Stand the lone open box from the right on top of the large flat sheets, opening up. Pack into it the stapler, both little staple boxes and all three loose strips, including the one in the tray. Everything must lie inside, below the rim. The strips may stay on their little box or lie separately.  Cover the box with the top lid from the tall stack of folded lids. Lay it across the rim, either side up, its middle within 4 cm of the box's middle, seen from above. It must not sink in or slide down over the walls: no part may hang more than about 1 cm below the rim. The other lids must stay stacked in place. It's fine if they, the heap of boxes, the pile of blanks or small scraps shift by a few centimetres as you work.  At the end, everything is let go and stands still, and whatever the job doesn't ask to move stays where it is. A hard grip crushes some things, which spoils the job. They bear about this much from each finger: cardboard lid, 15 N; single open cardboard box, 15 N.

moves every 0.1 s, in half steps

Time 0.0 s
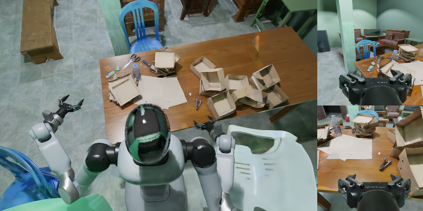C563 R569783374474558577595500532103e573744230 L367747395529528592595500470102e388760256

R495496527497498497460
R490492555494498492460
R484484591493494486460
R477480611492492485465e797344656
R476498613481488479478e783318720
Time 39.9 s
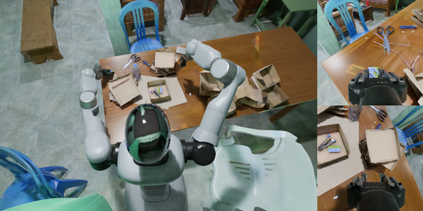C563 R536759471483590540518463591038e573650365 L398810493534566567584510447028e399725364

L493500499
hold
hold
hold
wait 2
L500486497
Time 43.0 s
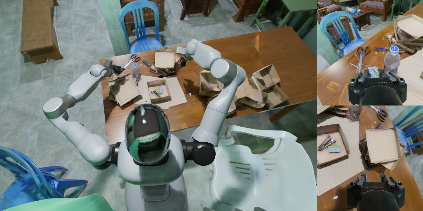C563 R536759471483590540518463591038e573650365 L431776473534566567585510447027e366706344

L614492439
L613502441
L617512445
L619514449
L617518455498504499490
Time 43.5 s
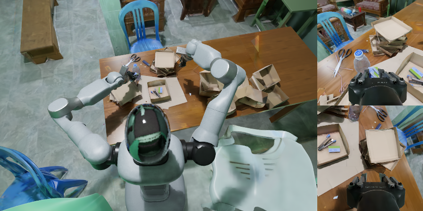C563 R536759471483590540518463591038e573650365 L459778460534566566584509447027e370711347

L614522458
L613524462e543512542
L613526465500502497490e551510545
L611528471
L608534471
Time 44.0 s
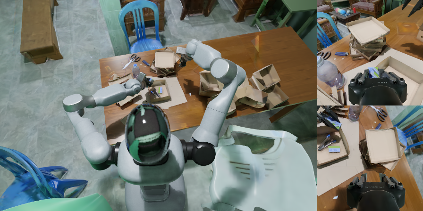C563 R536759471483590540518463591038e573650365 L488784452536566566584509446027e383716357

L606542474
L602544479497500497490
L566560487e556524524
L534572494e539522512
L503562500
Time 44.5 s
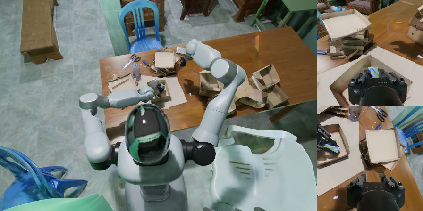C563 R536759471483590540518463591038e573650365 L507798448537566565583507445027e397723364

L500540500
L496522505
L497522500
L498514499
L500506500
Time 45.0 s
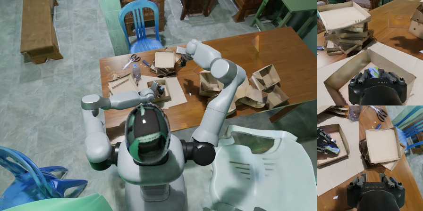C563 R536759471483590540518463591038e573650365 L506803448537566565584507446027e399726364

L502500501500500500515
L500500500500500500515
L499500502500500500512
hold
hold
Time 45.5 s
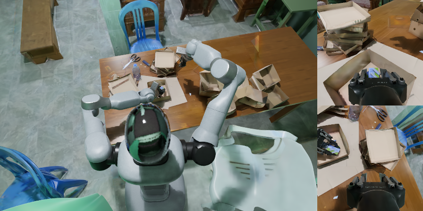C563 R536759471483590540518463591038e572650365 L507804448537566565584507445041e398726364

hold
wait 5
R476508503501496498480 L498474496
R454516505503492497480 L495450493
R418526507504488495485 L487424481
R403530510505486494495 L477418468
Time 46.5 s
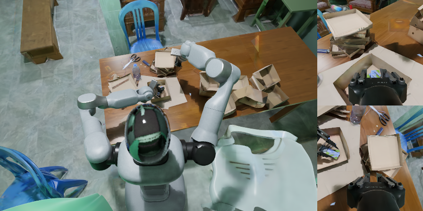C563 R525762472483590541512461591019e567652368 L503793446536567565584507446041e393722362

R396534512504484493500e456536534 L454436446497502500500
R400534513505484491500e460544532 L440454428496502499500
R426536513503490497500 L429468419493502499500
R454538514 L435464416493502499500e422458447
R487524512 L435460419496502499500e426452442
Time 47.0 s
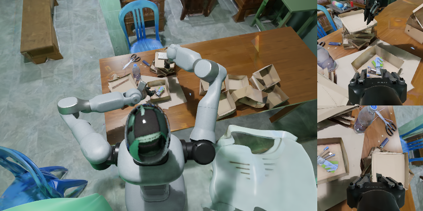C563 R508771475483590541503459591018e559660375 L485782429536570562584505446041e374713350

R493508505e513520506 L435462416496502499500
R495498503e520516504 L436466412493502499500
R496500499 L437464413493502499500
L439462417494502498500
L439462420496502499500
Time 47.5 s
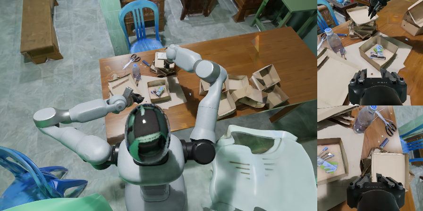C563 R508771476483589542502458591018e560663375 L466774409536573558584502446041e357704330

L453470434496502499500
Re514512502 L467476449
Re514512502 L485486474
R498502499 L498494493e498488496
L504498498e502490507
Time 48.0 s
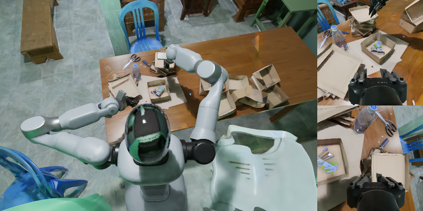C563 R507771476483589542502458591018e562664376 L460770401537573557584501445041e352700318

L503502497
L503502497
L503500497
hold
hold
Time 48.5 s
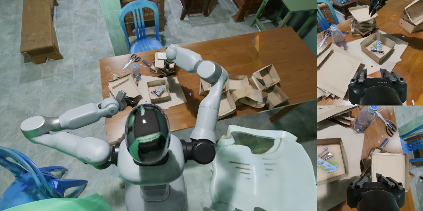C563 R507771476483589542502458591018e562665376 L460770401537574557584500445041e352699318

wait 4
R499506502
R500510503
R499512504
R499506504
R499508504
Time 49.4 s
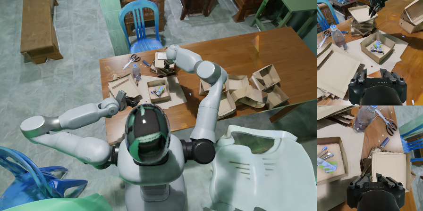C563 R508773476483589541503458591018e562666376 L460770401537574557583500445041e352699318

R498510506e507518504
R498512506e509520505
R496508502
R500506503
R499508504
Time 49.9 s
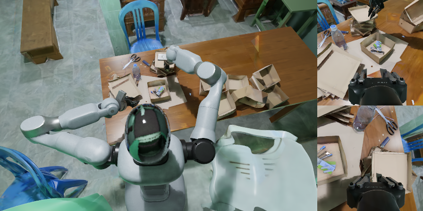C563 R508775477483589541502458591018e563669377 L460770401537574557583500445041e352699318

R499510504
R497508503
R496508505
R496508505e505516504
R496510505e507520504
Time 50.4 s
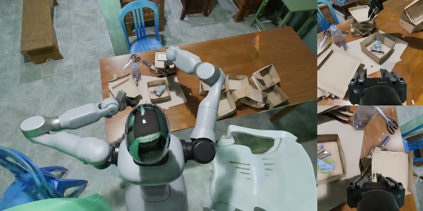C563 R508777479484589542502458591018e563672378 L460770401537574557583500445041e352699318

R496508502
R499504502500500500488
R499500502501500498488
R499500502501500498492
hold
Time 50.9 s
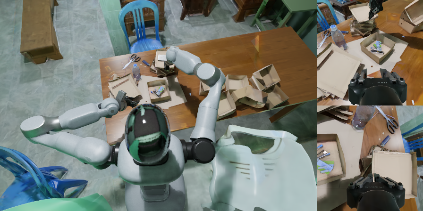C563 R508778479484589542502458591006e563673378 L460770401537574557583500445041e352699318

hold
hold
hold
R498500499500498500507
hold
hold
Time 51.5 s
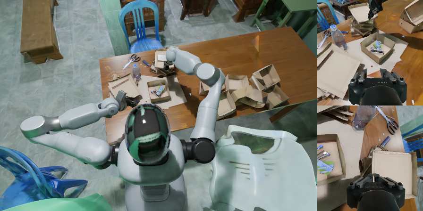C563 R508778479483589542502458591005e563673378 L460770401537574557583500445041e352699318

hold
R501484498
R501468498
R500452494
R498448487
R493452484
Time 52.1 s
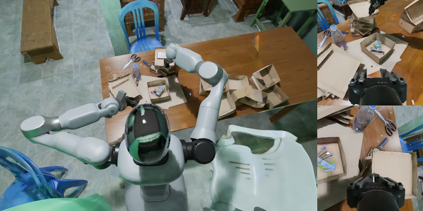C563 R507770477484589542501458591005e564668376 L460770401537574557583500445041e352699318

R493460484
R496478489
R498492496
hold
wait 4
R498502480500490500500
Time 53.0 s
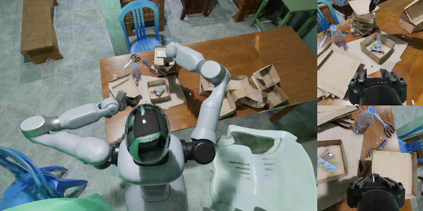C563 R507766475483589542500458591005e566664374 L460770401537574557583500445041e352699318

R499506460498480499500
R504508443495470496500
R504510433497464495500
R503510432497462495500
R502512429494462495500
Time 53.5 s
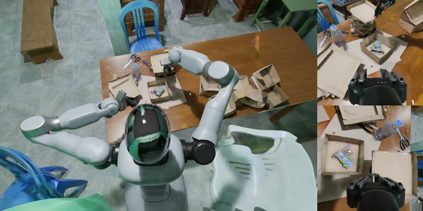C563 R506768459474591532472461588005e573660370 L460770401537574557583500445041e352699318

R504512433494462495500
R506510434495464493500e527494486
R504510436494464492500
R499510436494462495500
R504514443494464495500
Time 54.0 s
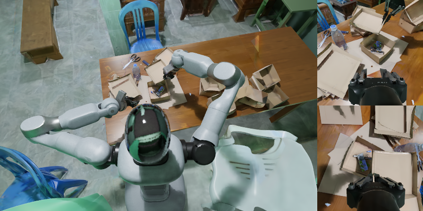C563 R507771443471594518441468574005e578659368 L460770401537574557583500445041e352699318

R512522442491464492500
R518536447491464492500
R524548453491464492500
R526568457488470493500
R526576469490476494500
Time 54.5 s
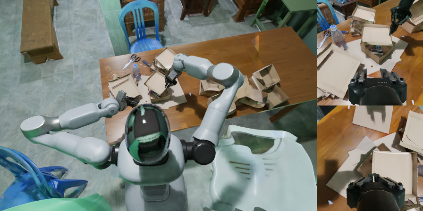C563 R511782430473596500419477555005e578662369 L460770401537574557583500445041e352699318

R516560484495486496500
R507540495
R500526500
R503524500
R502514501
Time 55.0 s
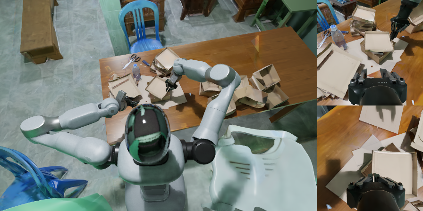C563 R513791428474597498417479552005e577666372 L460770401537574557583500445041e352699318

R502506501
hold
hold
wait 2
R502502501498500499514
R502500501498500499511
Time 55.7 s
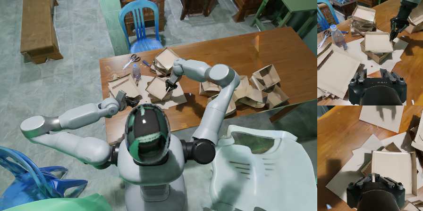C563 R513791429475597498417479552011e576666372 L460770401537574557583500445041e352699318

R500500500500500500508
hold
hold
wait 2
R507476498
R511450493
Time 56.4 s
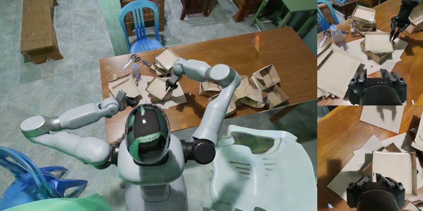C563 R514788428475597498417480552015e578665370 L460770401537574557583500445041e352699318

R524426484
R537416471
R547416466
R549420463
R539440470
